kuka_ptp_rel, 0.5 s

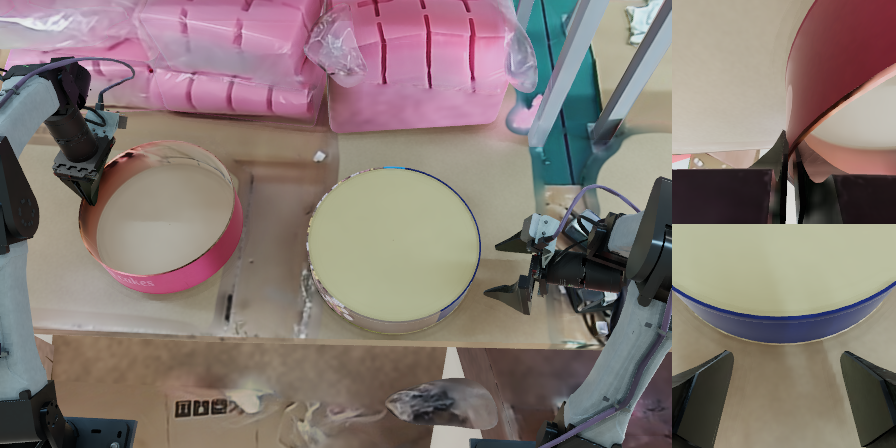R joints -21 130 60 -34 -70 -105, 330 -315 57, 25 91 -32, 96 -27 -1, 87. L joints 7 144 121 -72 -1 17, 425 416 97, -8 1 -100, -17 -99 0, 4. Camera -86 -83 987, 47 5 -88, 5 -100 -3

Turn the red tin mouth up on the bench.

L: PTP_REL {A1 -0.66, A2 0.27, A3 -2.28, A4 2.88, A5 -1.84, A6 -0.86}
L: GRIP(0.0)
